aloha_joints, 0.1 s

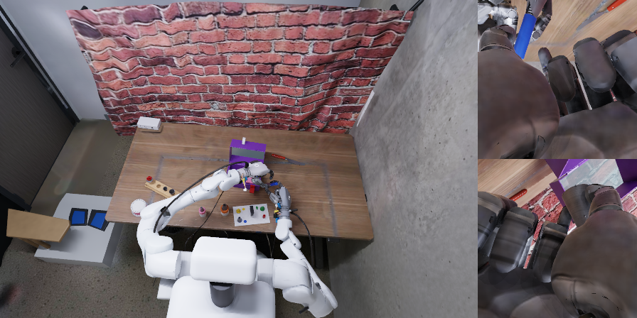R joints -73 -36 -20 -108 -3 -1 -29, 538 -172 117, 60 67 -44, -74 67 -1, 24, tips -58 -148 233, -57 -181 234, -28 -144 134, -8 -148 132, 10 -153 129. L joints 13 33 62 -109 29 8 -21, 516 -159 200, 3 -34 -94, 87 -46 19, 34, tips -68 144 219, -68 186 219, -32 146 134, -10 144 129, 6 152 117. Camera -191 -40 1440, 56 3 -83, 8 -100 2
[0.227, 0.569, 1.081, -1.898, 0.512, 0.141, -0.366, 0.36, -0.068, 0.144, 0.219, -0.068, 0.186, 0.219, -0.032, 0.146, 0.134, -0.010, 0.144, 0.129, 0.006, 0.152, 0.117, -1.274, -0.620, -0.342, -1.888, -0.061, -0.019, -0.502, 0.25, -0.058, -0.148, 0.233, -0.057, -0.181, 0.234, -0.028, -0.144, 0.134, -0.008, -0.148, 0.132, 0.010, -0.153, 0.129]

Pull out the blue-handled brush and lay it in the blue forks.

[0.239, 0.546, 1.072, -1.872, 0.499, 0.157, -0.355, 0.38, -0.068, 0.144, 0.219, -0.068, 0.186, 0.219, -0.032, 0.146, 0.134, -0.010, 0.144, 0.129, 0.006, 0.152, 0.117, -1.269, -0.618, -0.350, -1.889, -0.067, -0.026, -0.503, 0.00, -0.058, -0.148, 0.233, -0.057, -0.181, 0.234, -0.028, -0.144, 0.134, -0.008, -0.148, 0.132, 0.010, -0.153, 0.129]
